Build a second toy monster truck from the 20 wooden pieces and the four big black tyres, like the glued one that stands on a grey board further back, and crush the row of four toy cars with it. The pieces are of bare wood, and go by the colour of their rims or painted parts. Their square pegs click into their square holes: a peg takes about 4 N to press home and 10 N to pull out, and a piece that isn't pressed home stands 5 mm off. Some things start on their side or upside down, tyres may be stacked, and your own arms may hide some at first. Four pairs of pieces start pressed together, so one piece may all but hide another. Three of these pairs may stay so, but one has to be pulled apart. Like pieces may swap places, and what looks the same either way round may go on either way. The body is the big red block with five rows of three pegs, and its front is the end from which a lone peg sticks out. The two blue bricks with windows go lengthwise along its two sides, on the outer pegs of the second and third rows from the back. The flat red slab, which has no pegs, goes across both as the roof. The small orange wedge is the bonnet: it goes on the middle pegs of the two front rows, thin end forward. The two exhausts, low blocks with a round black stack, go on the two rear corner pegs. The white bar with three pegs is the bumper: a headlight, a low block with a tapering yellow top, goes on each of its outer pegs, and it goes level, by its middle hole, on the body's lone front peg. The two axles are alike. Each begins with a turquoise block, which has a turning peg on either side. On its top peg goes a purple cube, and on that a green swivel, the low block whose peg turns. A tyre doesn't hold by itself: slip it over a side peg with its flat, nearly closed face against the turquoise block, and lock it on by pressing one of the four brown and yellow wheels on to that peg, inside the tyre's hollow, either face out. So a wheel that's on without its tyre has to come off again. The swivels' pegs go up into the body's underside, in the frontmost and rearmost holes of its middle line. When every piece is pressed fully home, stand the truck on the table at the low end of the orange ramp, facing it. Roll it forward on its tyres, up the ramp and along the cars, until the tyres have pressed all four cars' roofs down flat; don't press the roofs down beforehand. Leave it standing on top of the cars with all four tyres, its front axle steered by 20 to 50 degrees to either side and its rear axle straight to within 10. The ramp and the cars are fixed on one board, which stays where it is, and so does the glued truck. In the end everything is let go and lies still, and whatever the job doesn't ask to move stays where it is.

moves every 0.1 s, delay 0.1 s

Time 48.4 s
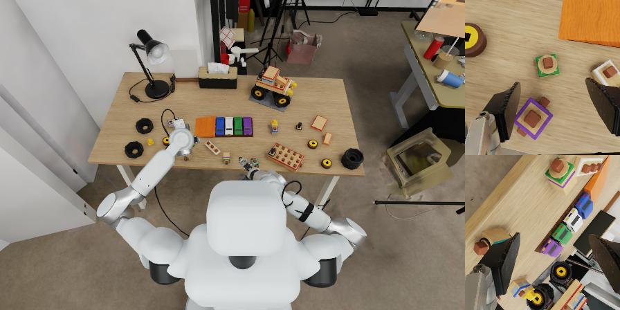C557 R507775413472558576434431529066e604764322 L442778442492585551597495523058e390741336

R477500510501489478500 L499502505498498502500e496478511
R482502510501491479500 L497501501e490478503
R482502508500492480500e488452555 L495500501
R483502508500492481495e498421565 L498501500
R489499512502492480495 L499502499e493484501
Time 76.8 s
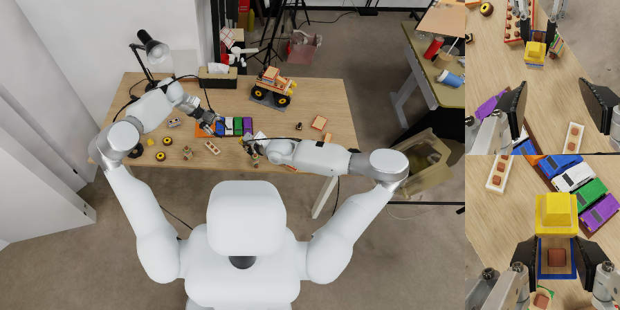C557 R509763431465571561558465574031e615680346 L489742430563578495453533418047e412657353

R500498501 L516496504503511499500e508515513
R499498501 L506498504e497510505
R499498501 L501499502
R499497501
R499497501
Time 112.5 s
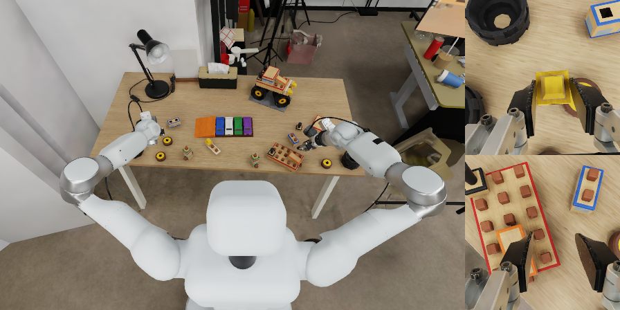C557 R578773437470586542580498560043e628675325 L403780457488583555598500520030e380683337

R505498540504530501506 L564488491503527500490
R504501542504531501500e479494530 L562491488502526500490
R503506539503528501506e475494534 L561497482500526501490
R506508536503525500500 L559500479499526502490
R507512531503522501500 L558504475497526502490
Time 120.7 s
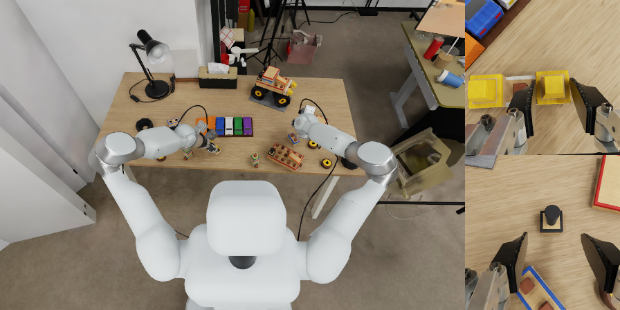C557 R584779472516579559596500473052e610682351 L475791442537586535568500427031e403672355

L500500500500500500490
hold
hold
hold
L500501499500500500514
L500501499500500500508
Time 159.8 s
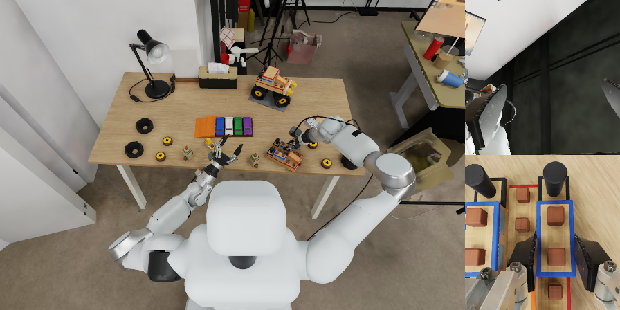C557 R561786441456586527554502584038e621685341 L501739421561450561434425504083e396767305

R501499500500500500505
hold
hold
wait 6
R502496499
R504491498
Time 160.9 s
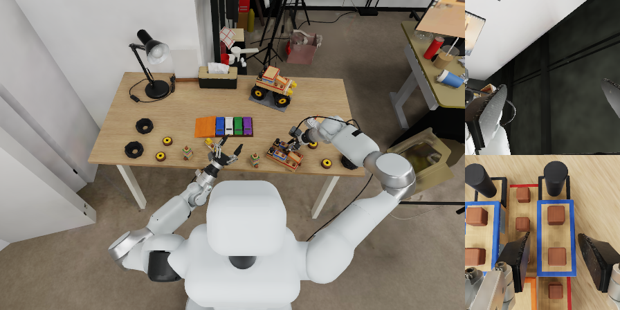C557 R562785441456586526554502584047e621685341 L501739421561450561434425504084e396767305

R510480497500502500500
R515471496501505500500
R523463510503516500511
R528461522505525501511
R529465528506529501511
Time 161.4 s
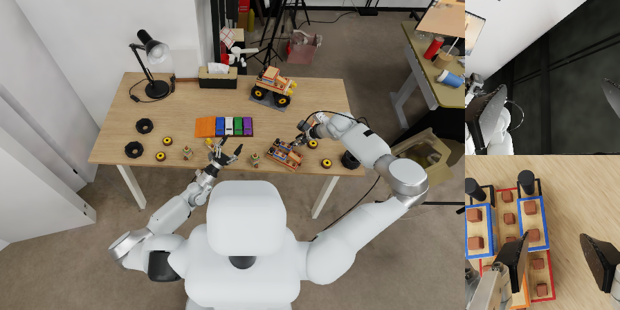C557 R571773444461585536568500573053e626682334 L501739421561450561434425504084e396767305

R529472529506531501506
R525484525505528501511e502496495
R523493522504525501509e497494502
R528502525504527500509
R530506528505530500505
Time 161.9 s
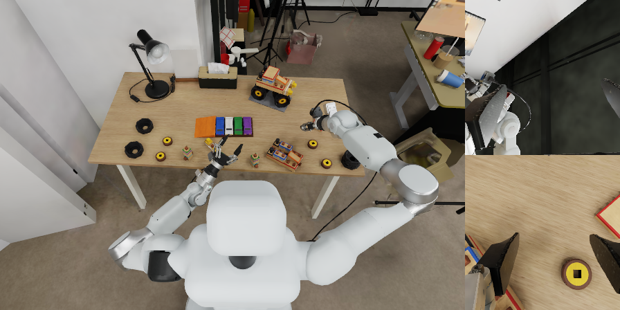C557 R588762459487579559596496527068e628681329 L501739421561450561434425504084e396767305

R525511525505527500510
R522513522504523500508
R521520520503522501508
R522524520503522501500
R520527518503520500505
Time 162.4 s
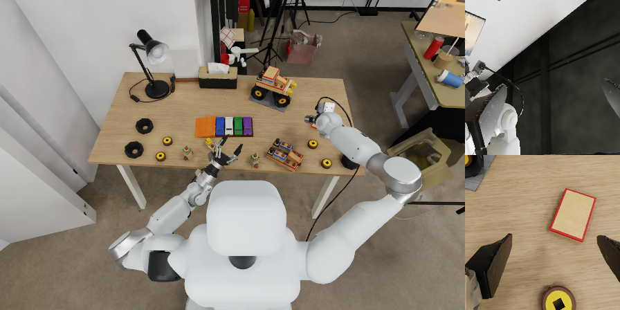C557 R602768471516574565598497479080e622686339 L501739421561450561434425504084e396767305

R518527517503518500500
R518528516503517501506
R519529516502518501500
R511518509501511500500
R502506503
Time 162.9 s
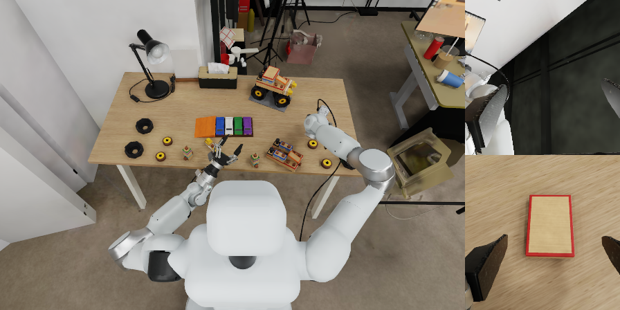C557 R611781479536571561586500450087e613694351 L501739421561450561434425504084e396767305

hold
hold
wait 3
R502506503
R503511506
R505520510
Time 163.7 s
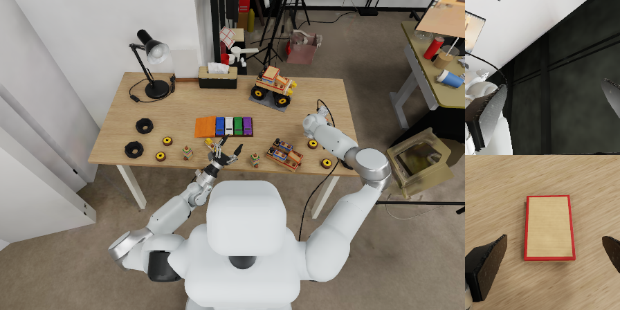C557 R613782481537571561585500448087e611696353 L501739421561450561434425504084e396767305

R506526514
R509526514
R510522514
R509516512
R507512509
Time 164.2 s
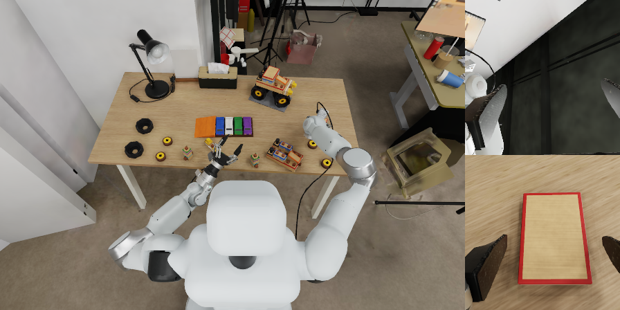C557 R616793487537571561586500448087e605703358 L501739421561450561434425504084e396767305

R503506505500500500463
R500502501499499500463
R498500500499499500473
R498500501500500500489
R498500501500500500489
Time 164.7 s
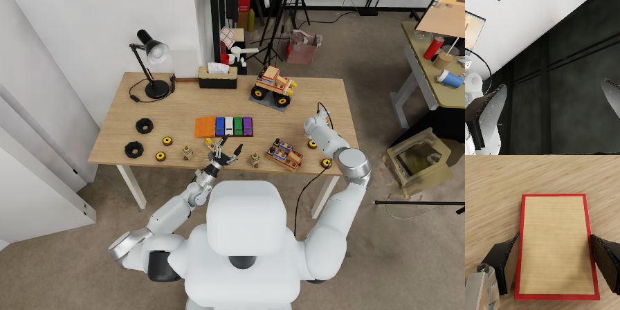C557 R618795489537571560586500448063e603705359 L501739421561450561434425504084e396767305

R498500501500500500489
Re502504499
Re502504498
hold
hold
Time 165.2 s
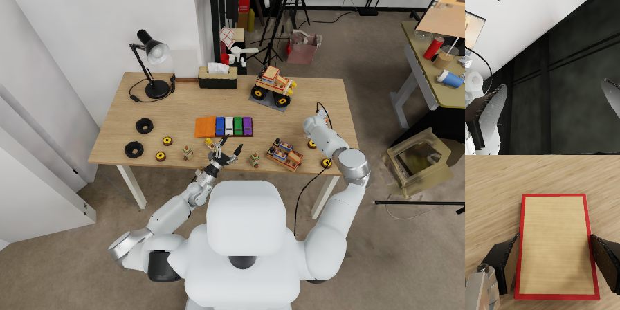C557 R616795489536571561586500448063e602706359 L501739421561450561434425504084e396767305

hold
hold
hold
hold
hold
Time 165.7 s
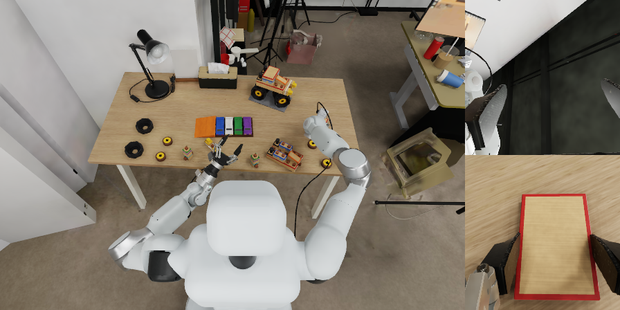C557 R617795489537571560586500448063e603706359 L501739421561450561434425504084e396767305

R499493500
R499487499
R488474490
R476466480
R460467469
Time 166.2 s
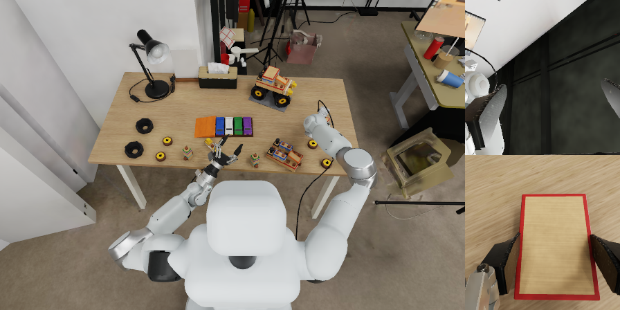C557 R616789486538571559585499447063e606702357 L501739421561450561434425504084e396767305

R450472461
R446478456e521493481
R446480456e517499484
R446485455
R446487455
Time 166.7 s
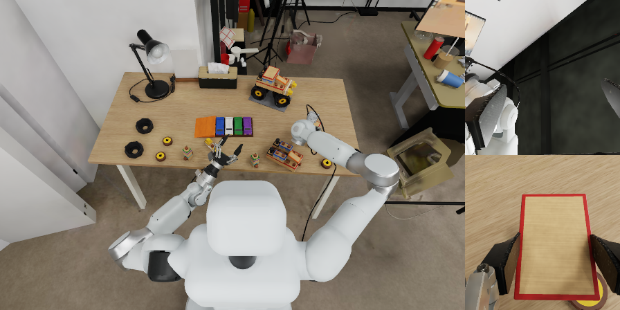C557 R596776465538571559584499447063e616695348 L501739421561450561434425504084e396767305

R447488454500499501490
R448490453
R448493454
R447495455
R450498456
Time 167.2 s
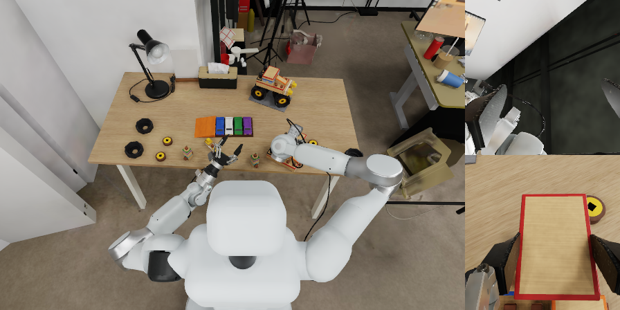C557 R573771441539571559584500446063e615692349 L501739421561450561434425504084e396767305

R452501457500499500490
R454504457
R453506457e457460523
R474503475e470468514
R493497495
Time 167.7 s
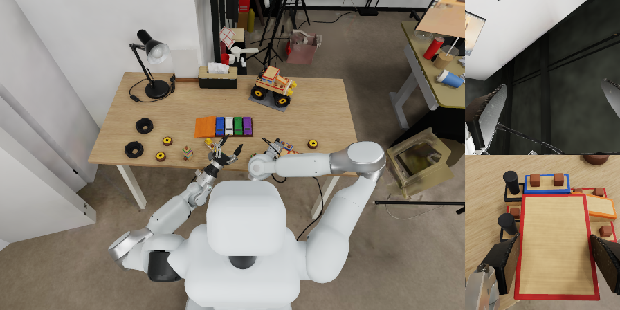C557 R550773420538571559584500446063e603685357 L501739421561450561434425504084e396767305

R502500500
hold
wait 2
R503500504
R505501507
R511502515e500489497
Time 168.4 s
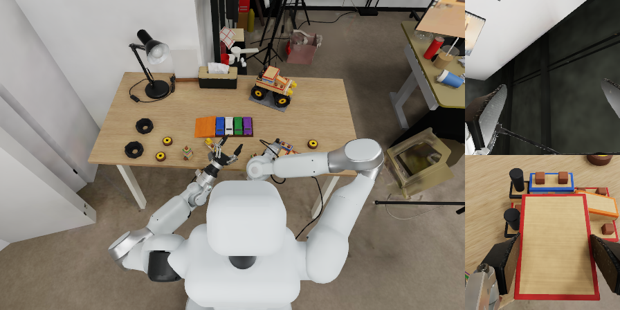C557 R550773421538571560585500447063e601682358 L501739421561450561434425504084e396767305

R514504522e500488497
R518501527
R518503526
R517506521
R514508516
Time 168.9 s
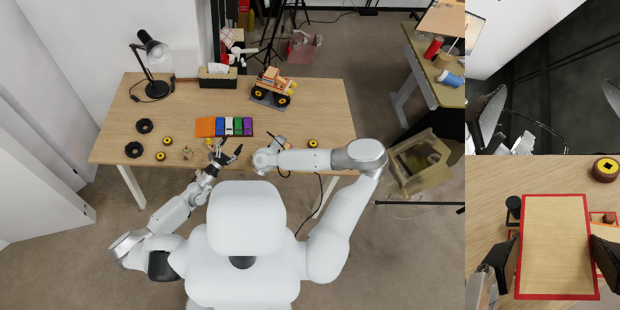C557 R557774432538571560585500447063e603680356 L501739421561450561434425504084e396767305

R508505508e500498499
R503502502e499496500
hold
hold
hold
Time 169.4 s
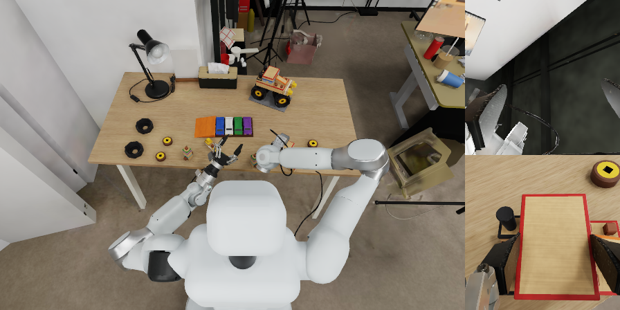C557 R560776435538571559584500446063e603680356 L501739421561450561434425504084e396767305

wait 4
R500501501
R499502502501499500490
R499503502
R500505500
R500505499
R500505500
R500506500
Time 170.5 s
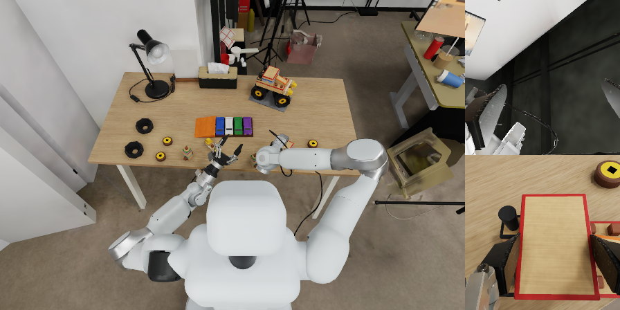C557 R559777435538570561585500447063e603681356 L501739421561450561434425504084e396767305

R500507500e496498502
R500507499499500500490e496498502
R501507498
R501509497
R501510496498500500490
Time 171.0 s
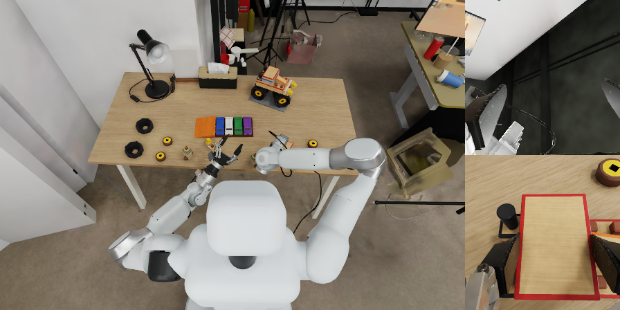C557 R559778436538570561585501447063e602680357 L501739421561450561434425504084e396767305

R501512494497500500490
R502514493496500500490
R502515492496500500490
R502516491496501500490
R502516490496501500490
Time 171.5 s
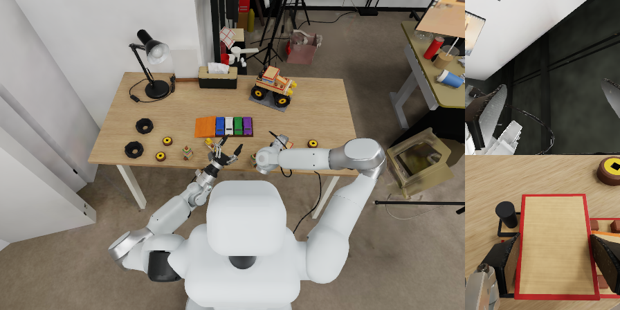C557 R559779436537570561585501447063e602681357 L501739421561450561434425504084e396767305

R503517489496501500490
R503518488495501500490
R500500500500500500490
hold
R500503498
R500503498
R501503498
R500502499
R500501499
R500501499500500500517
R500501499500500500517
R500501499499500500514
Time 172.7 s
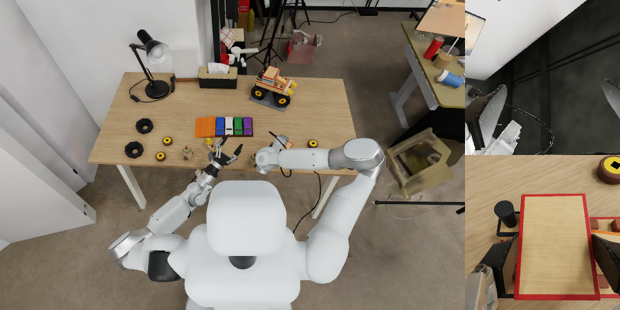C557 R559780436538570560584501446070e601681357 L501739421561450561434425504084e396767305

R500501499499500500505
hold
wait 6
R496492495
R492484489
R488477486499499501500
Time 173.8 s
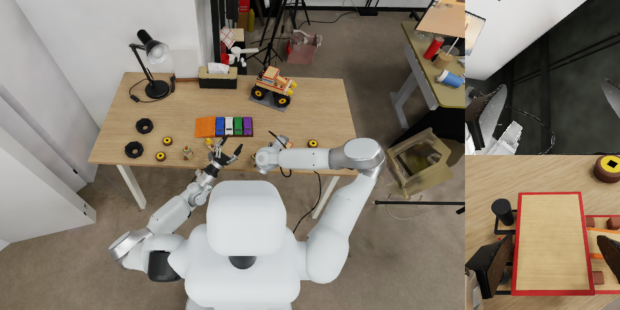C557 R559778434538571559584500446079e602680357 L501739421561450561434425504084e396767305

R488474485498499502500
R490469487494499505509
R492467489490499507509
R497477498495500505506
R500490503e505502497
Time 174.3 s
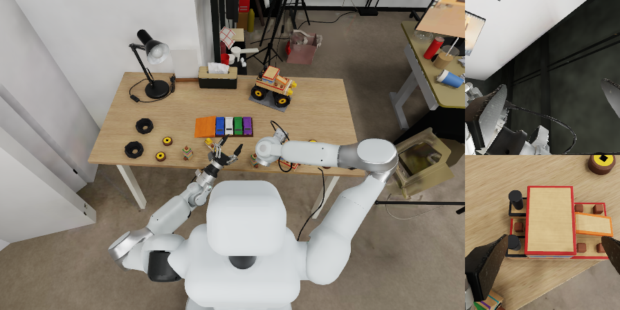C557 R554765428532579552585500447087e606674352 L501739421561450561434425504084e396767305

hold
hold
hold
hold
R502506502
R503511504
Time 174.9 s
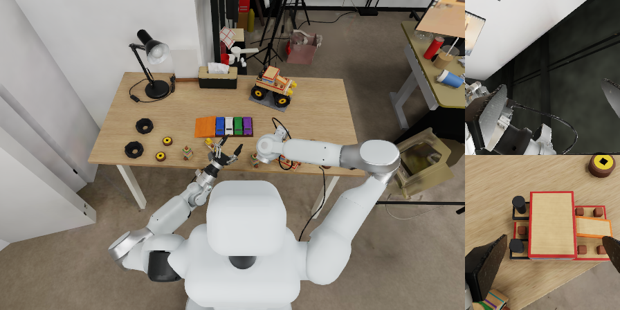C557 R554764428532579552585501447087e607674351 L501739421561450561434425504084e396767305

R507522508
R509529511499501499500
R511529512
R509524513e502522506
R508518510e504520503
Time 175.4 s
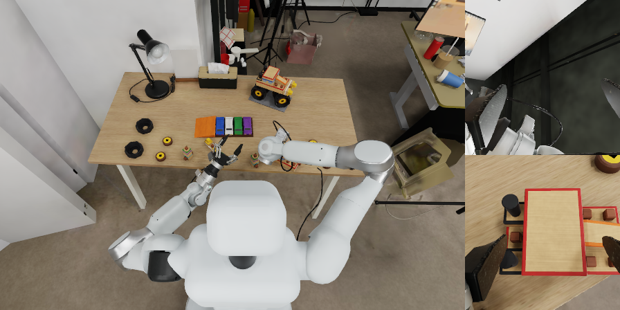C557 R557775433533579552585500447087e606679353 L501739421561450561434425504084e396767305

R505515506
R502506505500500501463
R501502502500500500463
R500500500501500500473
R500500500500500500489
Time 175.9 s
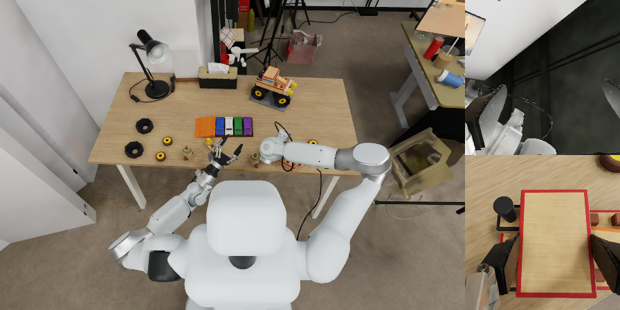C557 R559780436532580551585500447063e607684354 L501739421561450561434425504084e396767305

R500500500500500500489
R500500500500500500489
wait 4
R500495500
R500489500
R499481501500490500490
R498474503501480500490
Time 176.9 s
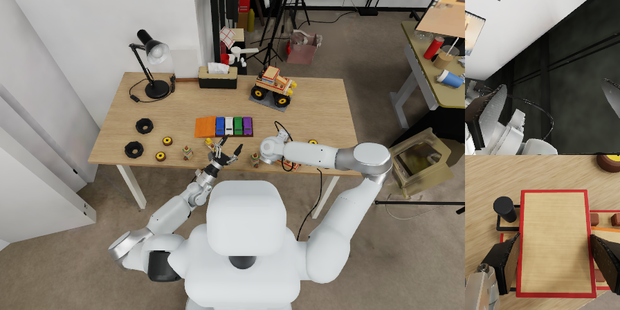C557 R559778435531580551586499450063e609684352 L501739421561450561434425504084e396767305

R499481503502473501490
R498493501501468501490e541509459
R499499498500467500490e538515458
R499499498500467500490
R499497500500467501490
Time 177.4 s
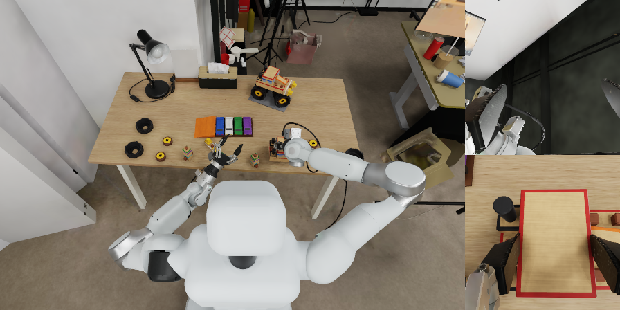C557 R557773436499580560600499503063e625685335 L501739421561450561434425504084e396767305

R502497501500468500490
R504496503501469500490
R503496503500468500490
R504496504500469501490
R505496506500469500490
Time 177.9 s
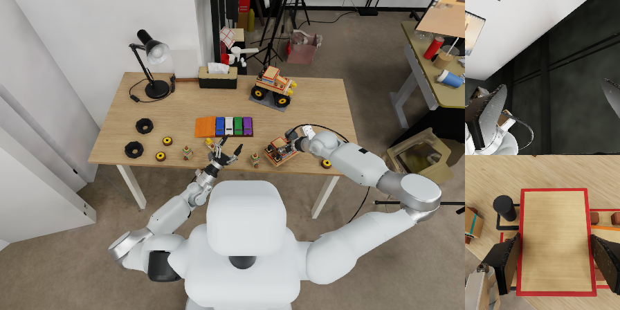C557 R554773434462580547578500562063e631686326 L501739421561450561434425504084e396767305

R505496507501472500490
R504496507501475500490
R504497506501478500490
R503498506501479500490
R502498506501481500490
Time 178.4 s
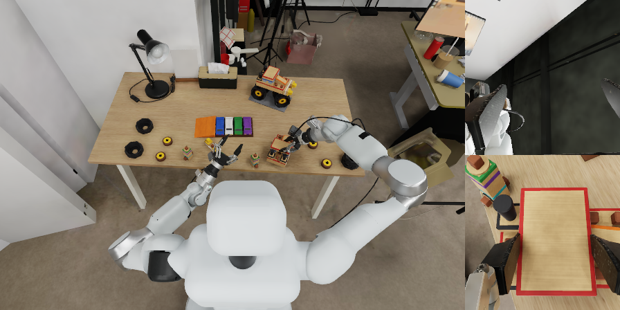C557 R554773434444580522538501593063e625684336 L501739421561450561434425504084e396767305

R502499506501483499490
R502499505501483500490
R501499504500482500490
R501508505501487500490
R500515507501491500490e486517517
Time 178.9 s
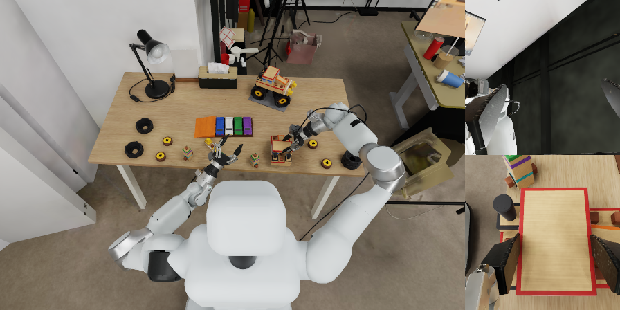C557 R554774433440580502505501600063e615686348 L501739421561450561434425504084e396767305

R501515503500495500490
R498511504
R498503503
R498500502
R498499501
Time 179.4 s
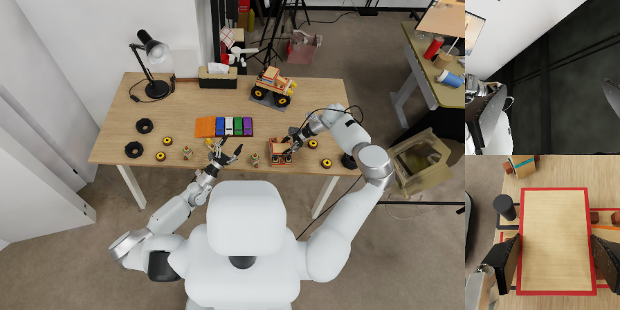C557 R555780434440580499499500600063e611690352 L501739421561450561434425504084e396767305

R498499501
R498499501
R498499501
R499499501
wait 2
R499499500500500500517 L491502504499499505500
R499499500500500500517 L482503508499498510500
R500500500500500500514 L462503517499495520505
R501501500500500500505 L449504523498494527505e464465487
R504496500 L441502526499494529500e467463485
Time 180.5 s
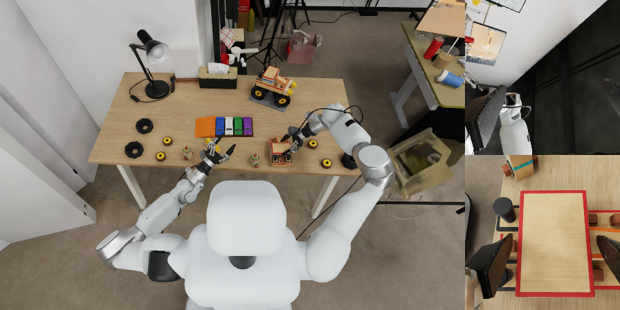C557 R554779435440580499499500600079e612690352 L492743425568466565451413505086e387758304

R506492500 L441503525499494528500
R517483500500502500500 L441507525498494529500
R528477498500503500500 L441506526498493529500
R545486493500508498500 L443508525499493528500e488476498
R556498488500512496500 L445510525499494527500e494486500
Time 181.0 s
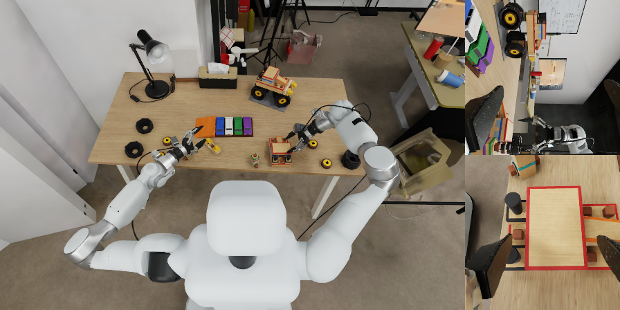C557 R562772434440580501501500600079e615688348 L463748438568506573502400507088e372738301

R561506483499513496500 L444512525498494527505
R557506483498513497500 L441512527498494528505
R556506483499513497500 L441513526498494528500
R557506483499513497500 L442518525497494528500
R556506483499513497500 L445518524497494527500e504501516
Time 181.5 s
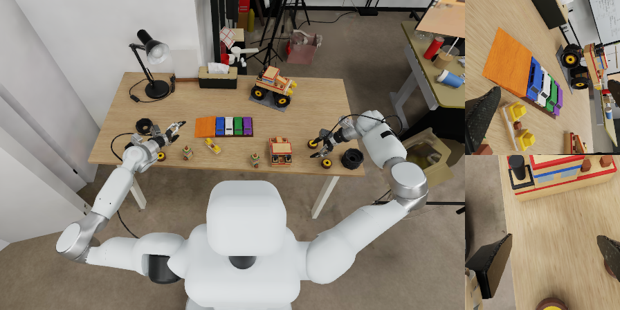C557 R591774427446583513525500597079e628686332 L435757450548541578550414514093e370732304

R555506484499513496500 L449516524498494525500e506504518
R554506484499513497496 L451518523498494524500
R553506485499512497500e513511473 L448520523497494525500
R532504491499507498500e508509484 L452522521497495524505
R509500498 L455521519498496522505
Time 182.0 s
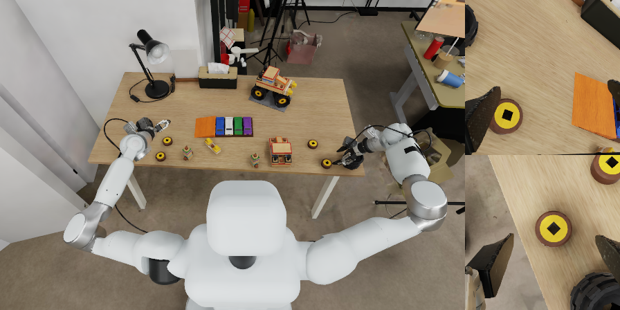C557 R618777419455587522545500590076e635689318 L408767461515560579582448523093e373732313

L459522517497496520500
L461522515497495519500
L464520515497496518500
L464521514497496518500e507497518
L462521515498496518500e507496519
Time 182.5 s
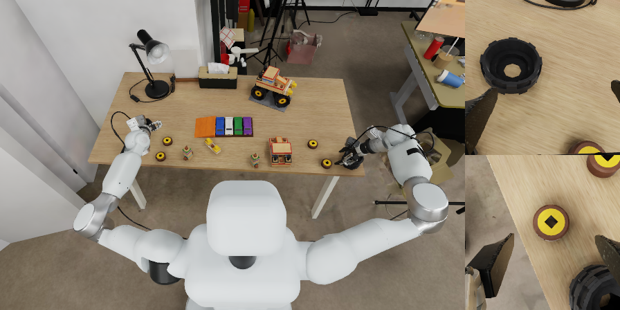C557 R619777419455587523545500589076e636690317 L388776470487563577593481531097e377734322

L462522515498496518500
L478515508498497510500
L493506501499498503500
L497499500
hold
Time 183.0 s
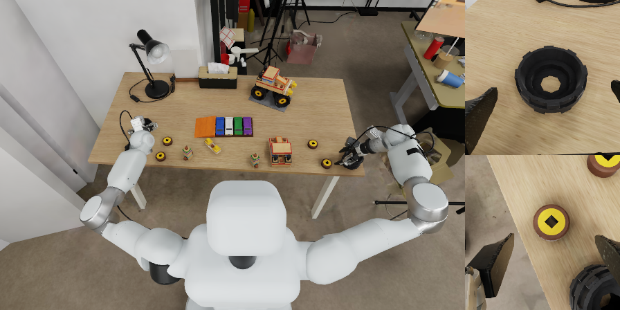C557 R619777419455587523545500589076e636690317 L377783474472561574594500535097e380734328

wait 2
R499506501
R497512502500499500500
R492522504500497500500
R490529506500497500500
R489529505
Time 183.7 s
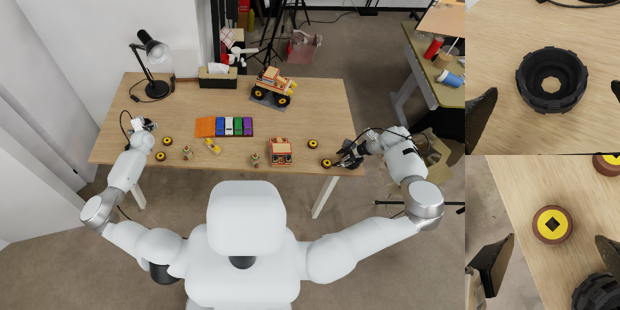C557 R617783420455586522543500590076e635691320 L377783474472561574594500535097e380734328

R490526505
R491519504
R493514503
R496506503501499500462
R498501502501499500462
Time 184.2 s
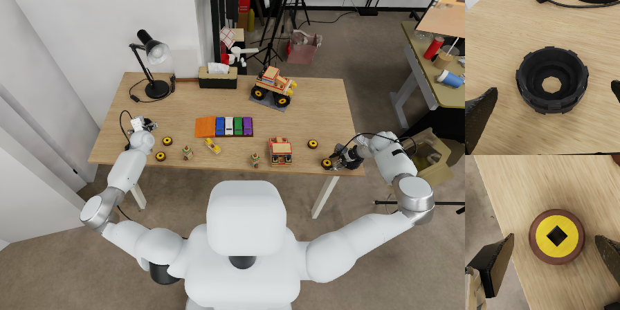C557 R612794422455587521543501590071e633694325 L377783474472561574593500536097e380734328

R500499502501500500473
R501499501500500500488
R500499501500500500488
R500499501500500500488
hold
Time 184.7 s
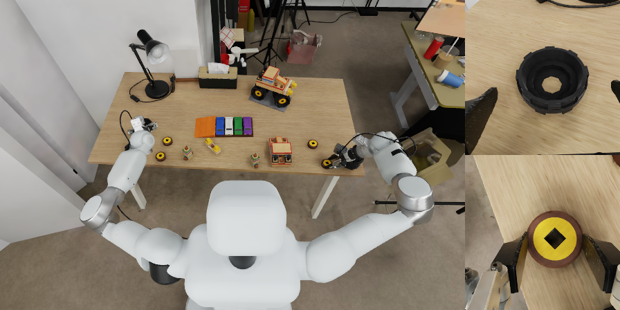C557 R612794422455587521542500591051e633694325 L377783474472561574593500536097e380734328

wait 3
R500496500
R500492500
R498481508501503500490
R495473515500506500490
R489477533501512500490
R483485547501517500490
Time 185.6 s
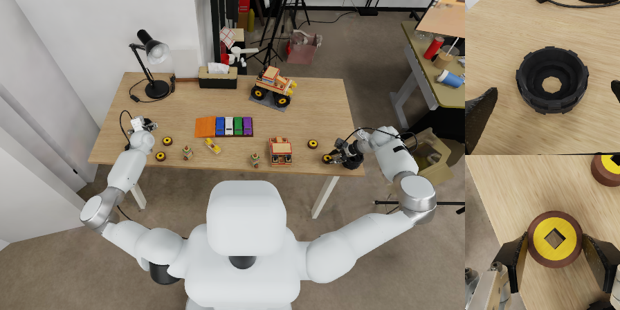C557 R611786427456587524549500587051e632692325 L377783474472561574593500536097e380734328

R481490547500518500490
R484492544500517500490e489505519
R493496525500509500490e495506510
R496499507
R503501499
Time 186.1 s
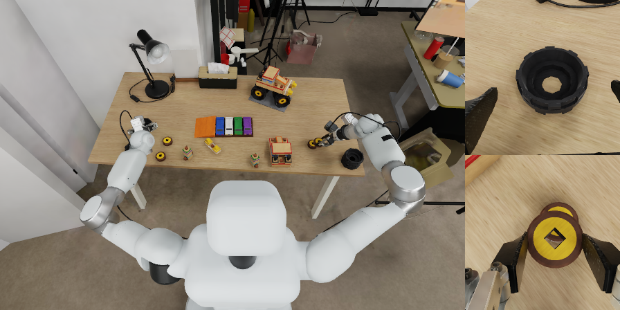C557 R604781446463586535569500573051e628692333 L377783474472561574593500536097e380734328

R502501499
R502501499
R502501499
hold
hold
hold
